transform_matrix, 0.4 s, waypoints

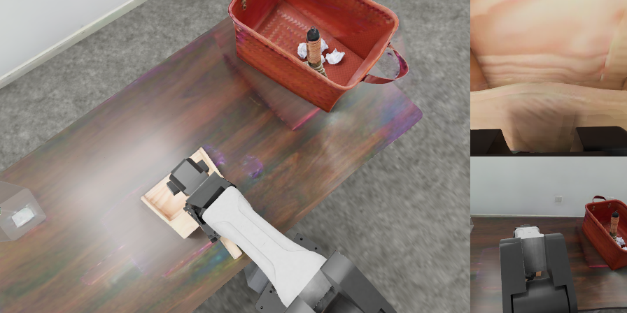R -6 187 32, -19 4 -98, 93 -31 -19, 19. Camera 13 162 757, 21 13 -97, 55 -84 0
matrix: 0.315 0.930 -0.188 -0.006 0.949 -0.313 0.039 0.187 -0.023 -0.191 -0.981 0.032; gripper: 0.019

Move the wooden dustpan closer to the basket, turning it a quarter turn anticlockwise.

matrix: 0.320 0.924 -0.208 -0.008 0.947 -0.311 0.074 0.189 0.004 -0.220 -0.975 0.037; gripper: 0.000
